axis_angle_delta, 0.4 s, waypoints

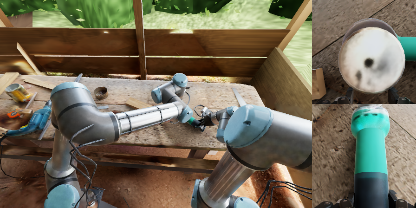R 506 -267 28, 28 41 -87, 82 -57 0, 52. L 539 -88 114, 8 5 -100, -56 -83 -8, 56. Camera -47 -17 890, 64 4 -77, 6 -100 0

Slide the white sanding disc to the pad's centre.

right position: 0.0 0.0 0.0; gripper: 1.2
left position: 1.6 -1.0 0.0; rotation: 0.07 -0.22 -0.97 0.1; gripper: 5.6
